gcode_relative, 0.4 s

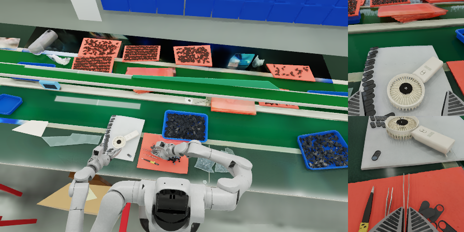R 348 154 35, 18 64 -75, 97 -26 1, 5. L 322 420 135, 78 -12 -62, -16 -99 0, 119. Camera -132 5 1424, 49 2 -87, 8 -100 3

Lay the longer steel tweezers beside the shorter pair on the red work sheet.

T1 G91 G1 X-0.1 Y1.0 Z-6.9 A0.0 B0.0 C0.0 S0.0
T2 G91 G1 X0.0 Y0.0 Z0.0 A0.0 B0.0 C0.0 S119.8
